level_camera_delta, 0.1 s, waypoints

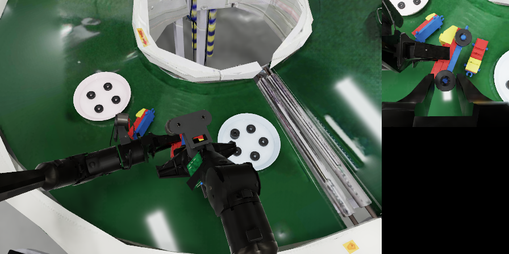R -20 566 210, -31 79 52, 92 12 37, 27. L -42 617 257, 92 13 36, -19 97 13, 31. Camera 748, -1 90 43, 100 1 0

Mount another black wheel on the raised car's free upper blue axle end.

R500505503499501501473 L500501500500501501469
